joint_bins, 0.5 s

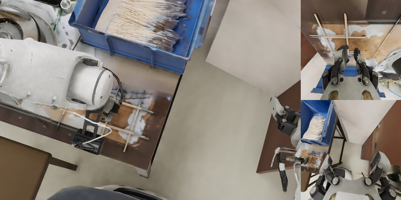R joints -67 -41 80 -135 -49 32 76, 452 -238 284, 79 13 -60, 16 -99 -2, 120. L joints -21 -62 52 -103 115 -35 18, 353 175 43, 0 -4 -100, -1 100 -4, 15. Camera 196 -7 996, 22 8 -97, 32 -95 0

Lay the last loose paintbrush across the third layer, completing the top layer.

128 128 128 128 128 128 128 255 109 156 159 123 162 157 145 34
